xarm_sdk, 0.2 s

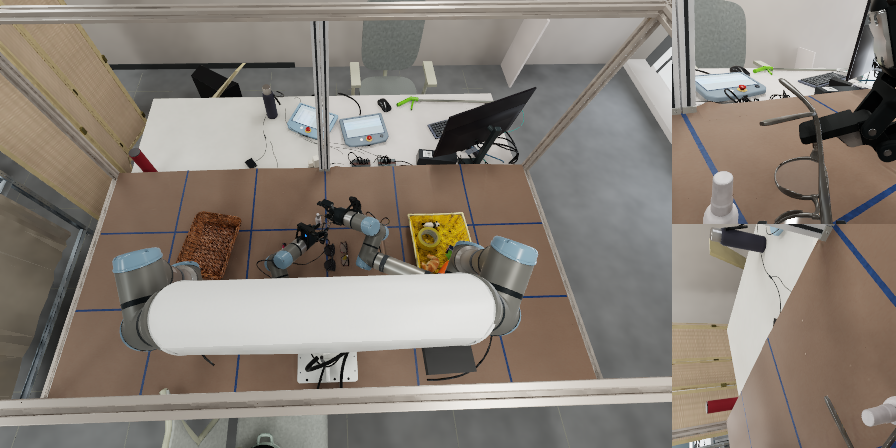R 607 7 205, 55 69 -47, -28 -37 -88, 88. L 555 6 111, 70 -58 -41, -58 -80 15, 49. Camera -163 -16 1585, 45 -3 -89, -4 -100 1
right.set_servo_cartesian([607.5, 7.0, 205.0, -118.0, -0.7, -38.6])
right.set_gripper_position(850)
left.set_servo_cartesian([555.3, 5.9, 111.0, 160.5, -64.0, -18.4])
left.set_gripper_position(473)

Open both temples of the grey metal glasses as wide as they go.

right.set_servo_cartesian([574.8, 43.8, 220.6, -118.3, -0.4, -38.6])
right.set_gripper_position(847)
left.set_servo_cartesian([555.2, 5.8, 111.0, 160.4, -64.0, -18.3])
left.set_gripper_position(86)
